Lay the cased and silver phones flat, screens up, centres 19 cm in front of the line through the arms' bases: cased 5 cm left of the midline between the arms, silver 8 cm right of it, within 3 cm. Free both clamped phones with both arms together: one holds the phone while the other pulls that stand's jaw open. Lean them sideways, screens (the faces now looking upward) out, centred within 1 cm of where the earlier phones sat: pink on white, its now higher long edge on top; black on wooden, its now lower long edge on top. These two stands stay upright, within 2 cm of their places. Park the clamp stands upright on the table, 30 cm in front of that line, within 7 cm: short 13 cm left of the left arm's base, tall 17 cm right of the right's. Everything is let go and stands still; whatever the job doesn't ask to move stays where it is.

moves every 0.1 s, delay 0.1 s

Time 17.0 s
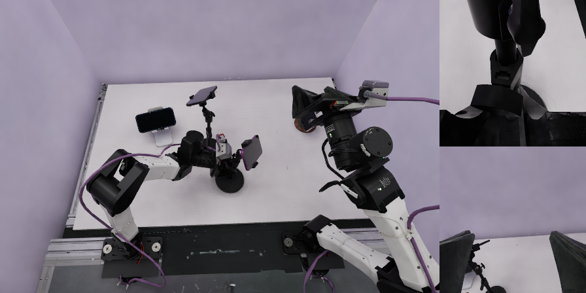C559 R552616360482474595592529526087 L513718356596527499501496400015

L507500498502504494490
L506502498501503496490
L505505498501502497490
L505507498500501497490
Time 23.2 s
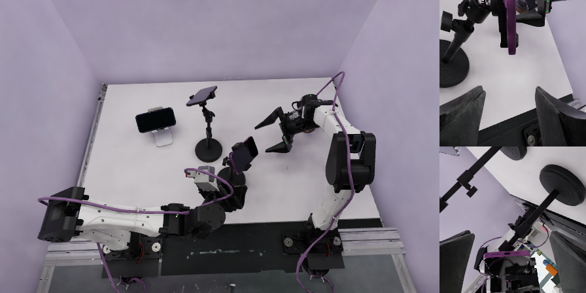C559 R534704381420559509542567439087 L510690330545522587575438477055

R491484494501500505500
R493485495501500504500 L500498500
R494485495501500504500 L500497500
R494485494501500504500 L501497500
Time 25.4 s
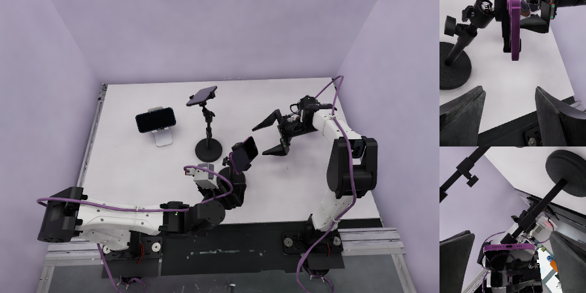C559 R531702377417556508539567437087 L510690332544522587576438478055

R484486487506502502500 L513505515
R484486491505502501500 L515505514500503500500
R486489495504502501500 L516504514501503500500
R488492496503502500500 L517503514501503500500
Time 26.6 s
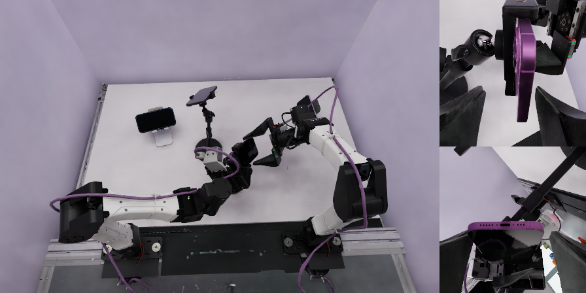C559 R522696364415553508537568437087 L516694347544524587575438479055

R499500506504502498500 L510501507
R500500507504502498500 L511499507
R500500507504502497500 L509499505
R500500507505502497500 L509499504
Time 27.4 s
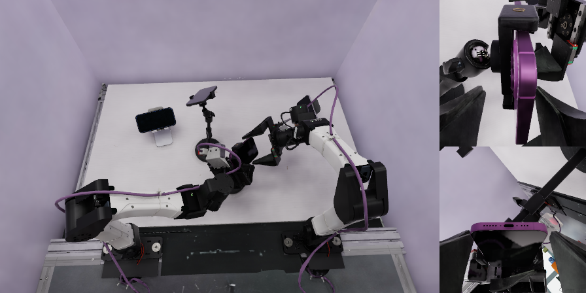C559 R521696365416554511537570438087 L518695350544524587575437479055

R500501502 L506499501
L506499501
L506499501
L505499501
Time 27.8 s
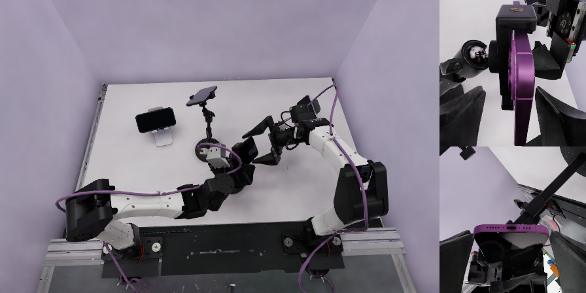C559 R521696365417554512537570439087 L518695350545523586575438478055

L503498500
L501498500
hold
hold
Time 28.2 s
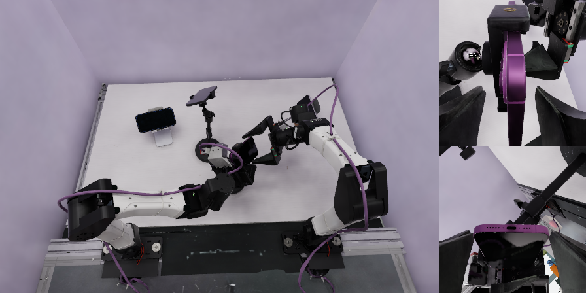C559 R521696365417554512537570439087 L519694350545522586575438477055

hold
hold
R500500500499500500460 L500501500499500500460
R500500500499500500460 L500501500499500500460
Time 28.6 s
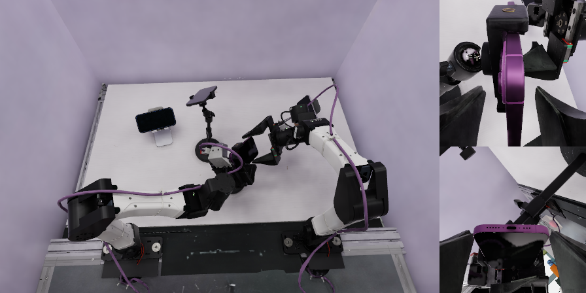C559 R521696365417554512537570439082 L519694350545522586575438477050

R500500500499500500460 L500500500499499500460
R500500500499500500460 L499500500500499500476
R500500500499500500460 L499501500500499500476
R500500500499500500460 L499501500500499500476
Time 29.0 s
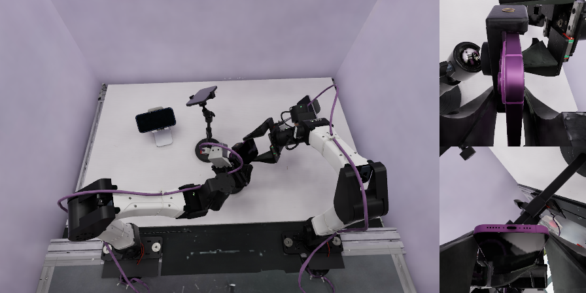C559 R521696365417554512537570439072 L519694350546522586575438476024

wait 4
R499497501500500501490 L501508495499501502490
R499494502501500502490 L502516491498502504490
R498491504501501503490 L503523487497504506490
R498488505502501504490 L503530484496505508490
R498488505502501504490 L503530485496505508490
R497486506502501504490 L504535481495506509490
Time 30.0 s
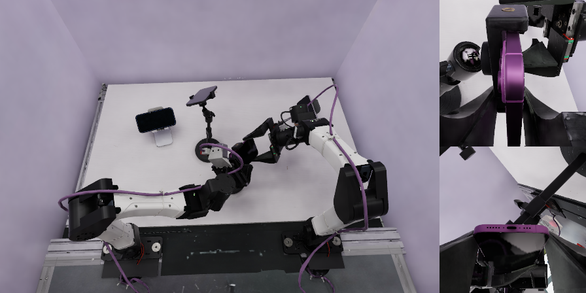C559 R521696365417554512537570439072 L519694350545522587575438477024

R497484507502501505490 L503540479495507511490
R497483508502501505490 L504542478494508511490
R496481508503501505490 L504545476493510512490
R496480509503501506490 L504548474493511513490
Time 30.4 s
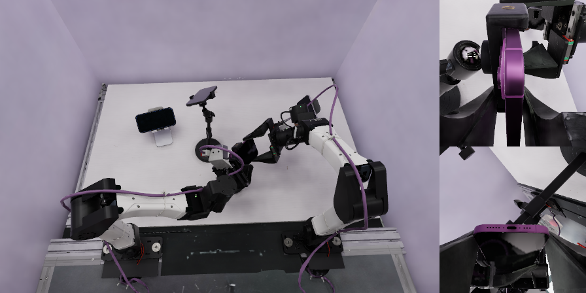C559 R521696365417554511537570439072 L520694350543520588575438478024

R496479510504501506490 L504550473492512514490
R496478510504502506490 L504551472492512515490
R496477510505502507490 L504553471492513515490
R496476511505502507490 L504555470491513516490
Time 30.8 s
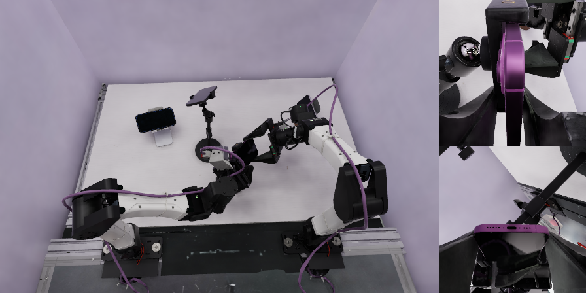C559 R521696365417554511537570438072 L520695350542520588575437478024

R495475511505502507490 L504555470491513516490
R495475511505502507490 L503554471491514516490
R496476511505502507490 L502552472492514516490
R495475511505502507490 L502551473492513516490
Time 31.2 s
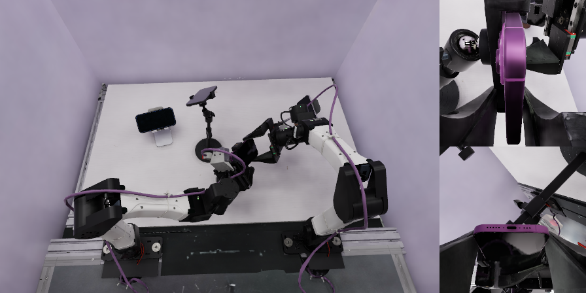C559 R521696365417554511537570438072 L521696349542521588575437479024

R495475511505502507490 L502551473492513516490
R496476511505502507490 L502551473492513516490
R496476510505501507490 L502551473492514516490
R496477508504501507490 L501550473492514516490
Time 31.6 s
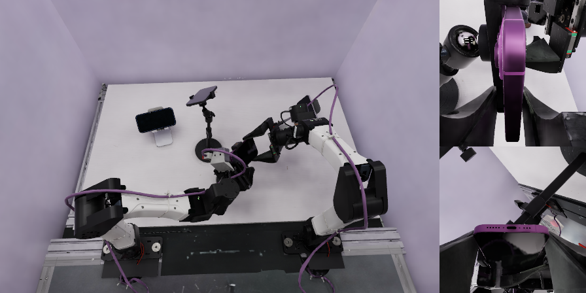C559 R521696366417554512536570438072 L521696349542521588575437479024

R496479506504500506490 L501549472492514516490
R496479506504500506490 L501549472492514516490
R500476505508502512490 L502549472492514516490
R504474504512505518490 L502549472492514516490
R507473501516507524490 L502549472492514516490
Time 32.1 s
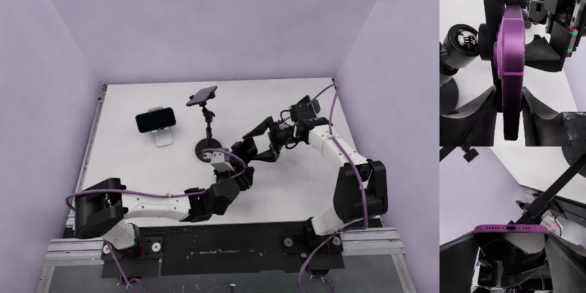C559 R521695367416553514535571440072 L520696349542521589575437480024

R511472497517508528490 L503549471492515516490
R512473498518506527490 L502546472492514515490
R512474499517504524490 L501543474493513515490
R509479504513502515490 L497530482494511513490
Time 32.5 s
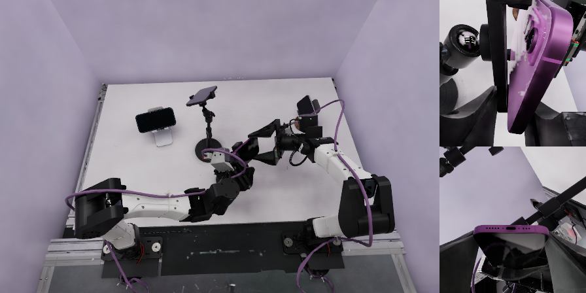C559 R523693367411536526517581444072 L521696349542521588575437479024

R506495503506499505490 L493517493495508511490
R503508504501500498490 L491512497495507510490
R506516511497500492490 L490502502496505508490
R508519517495501489490 L490498505497504507490
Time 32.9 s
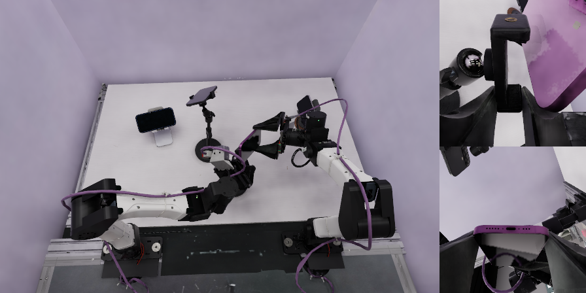C559 R525683370406519529503588453072 L521692349544520587573436477024

R509523515494501488490 L491501504497503507490
R513526511492500488490 L490493508499501504490
R517528508491500487490 L489485510500499502490
R524523508492500488490 L490485508
